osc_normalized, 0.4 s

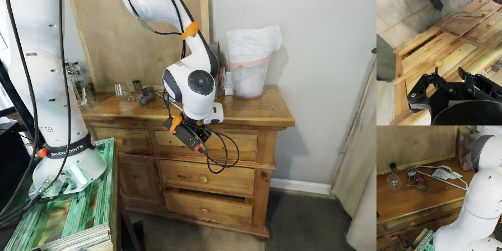R 417 51 -37, 9 61 -79, -48 72 50, 66. Camera 218 -586 349, 24 86 -46, 94 -32 -10

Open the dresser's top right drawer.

[0.090, 0.126, -0.238, 0.100, -0.077, 0.120, -0.51]
